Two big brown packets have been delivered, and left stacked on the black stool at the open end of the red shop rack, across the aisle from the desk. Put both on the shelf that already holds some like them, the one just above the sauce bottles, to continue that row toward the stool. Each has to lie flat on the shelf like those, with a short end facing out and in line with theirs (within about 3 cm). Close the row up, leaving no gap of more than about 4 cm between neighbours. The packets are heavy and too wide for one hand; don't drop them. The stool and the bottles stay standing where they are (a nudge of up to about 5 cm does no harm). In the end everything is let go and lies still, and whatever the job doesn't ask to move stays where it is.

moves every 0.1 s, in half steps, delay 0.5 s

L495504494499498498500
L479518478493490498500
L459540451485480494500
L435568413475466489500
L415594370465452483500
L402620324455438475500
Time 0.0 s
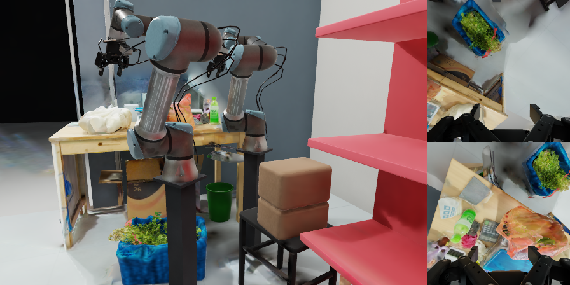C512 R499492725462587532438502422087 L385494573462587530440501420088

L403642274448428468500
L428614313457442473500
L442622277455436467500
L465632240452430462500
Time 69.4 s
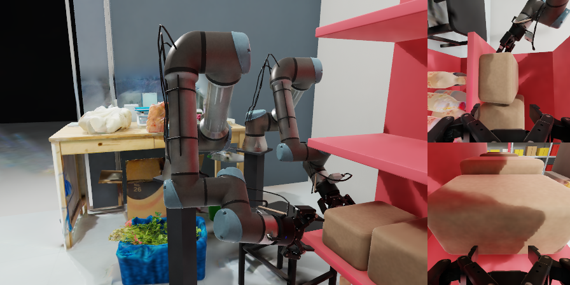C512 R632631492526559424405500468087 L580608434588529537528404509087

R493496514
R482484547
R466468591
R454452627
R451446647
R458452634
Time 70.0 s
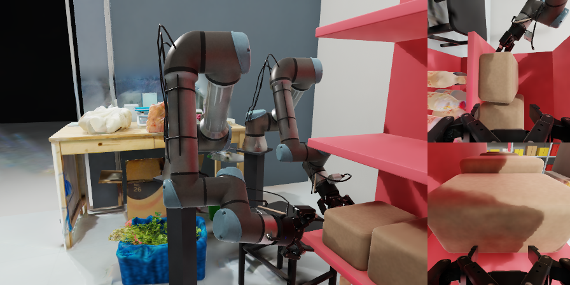C512 R631632492526559424405500468087 L580608433588529537528404509088

R471464597
R482476559
R492486530
R496490514
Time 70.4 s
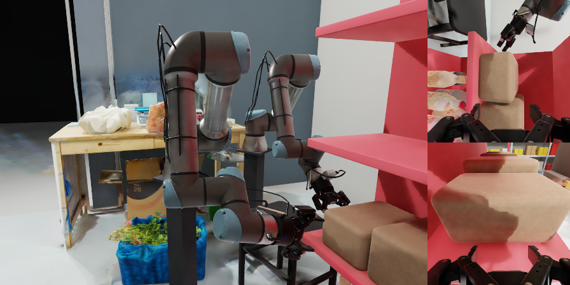C512 R627629504526560424405500468087 L580608433588529537528404509088

R498494504
R500494500
R500496500
R500496497
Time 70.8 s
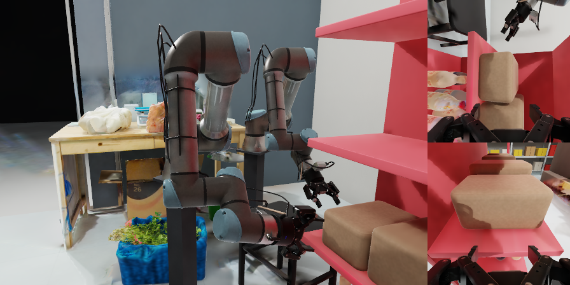C512 R623625515526560424405500468087 L580608433588529537528404509088

hold
hold
hold
hold
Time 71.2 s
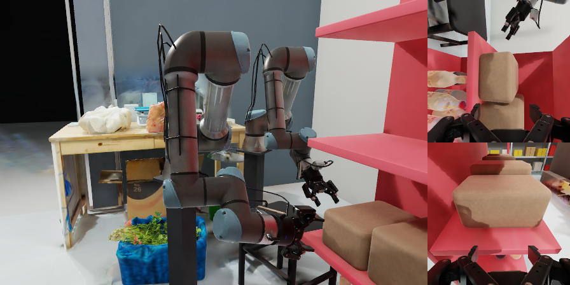C512 R623625516526559424405500468087 L580608433588529537528404509088

hold
hold
hold
hold
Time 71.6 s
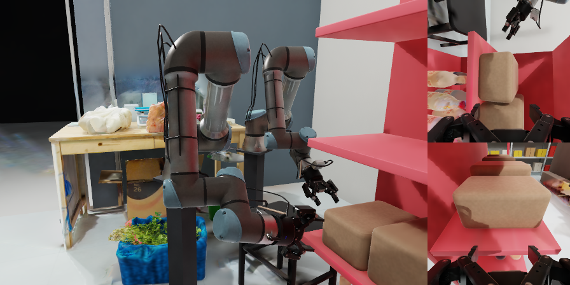C512 R623624516526559424405500468087 L580608433588529537528404509088

hold
hold
hold
hold
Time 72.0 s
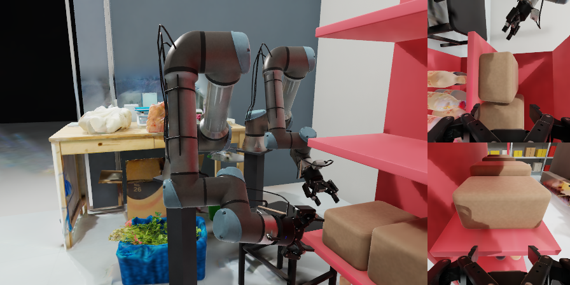C512 R623624516526559424405500468087 L580608433588529537528404509088

hold
hold
